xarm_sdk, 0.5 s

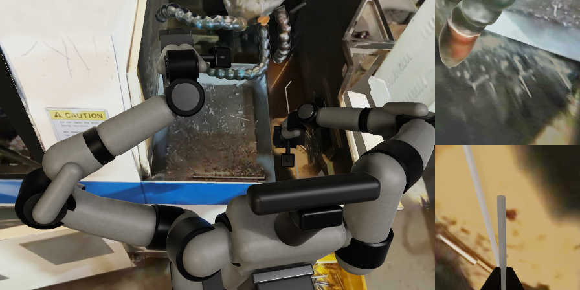R 380 -227 -44, 7 -33 -94, 29 91 -30, 3. L 394 156 372, 54 1 -84, -84 1 -54, 89. Camera -136 182 965, 47 -13 -87, -14 -99 7
right.set_servo_cartesian([380.0, -227.2, -44.5, -162.2, 9.2, 165.4])
right.set_gripper_position(25)
left.set_servo_cartesian([394.1, 156.2, 372.2, -147.0, 0.8, -89.9])
left.set_gripper_position(844)

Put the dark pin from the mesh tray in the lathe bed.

right.set_servo_cartesian([387.0, -224.3, -64.0, -161.3, 8.9, 166.8])
right.set_gripper_position(0)
